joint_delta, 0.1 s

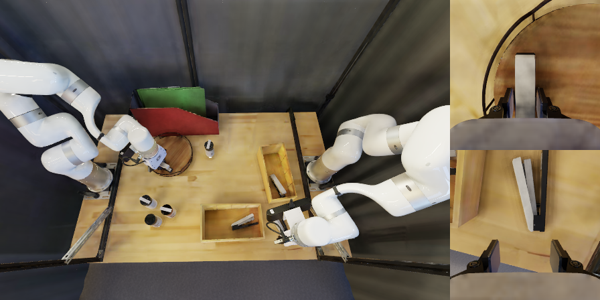R joints 151 32 -97 34 44 47 96, -298 -315 90, -1 2 -100, 26 -97 -2, 60. L joints -61 -41 81 22 60 47 179, 56 246 44, -1 0 -100, 87 -50 -1, 30. Camera -328 -60 1002, 43 -1 -90, -4 -100 0

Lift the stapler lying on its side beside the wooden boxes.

R446480581489519458490501 L500500500500500500500499
